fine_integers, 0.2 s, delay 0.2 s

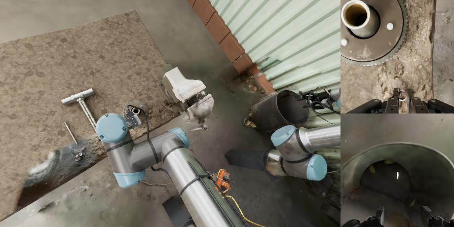R 166 -773 401, 0 0 -100, 98 19 0, 60. L 587 358 420, 0 0 -100, -100 0 0, 16. Camera 525 341 1128, 4 -32 -95, -51 -82 26
16582,-77262,40073,20000,24222,76,5972,58745,35807,42020,-22170,22243,-16,1576

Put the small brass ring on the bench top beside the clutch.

16586,-77258,40058,19992,24215,74,6030,58740,35830,41931,-22186,22223,-14,5505
